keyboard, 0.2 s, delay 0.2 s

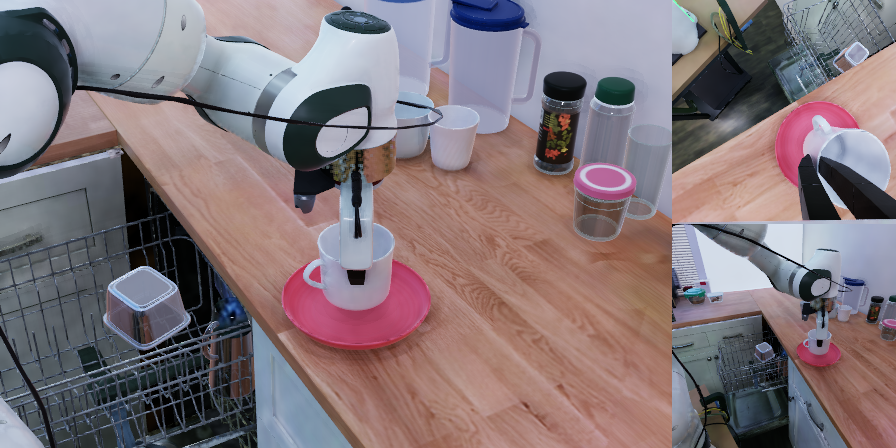R 25 701 944, 1 100 7, 2 -7 100, 6. Camera 798, 0 55 83, 100 0 0

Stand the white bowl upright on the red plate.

> f5 x6
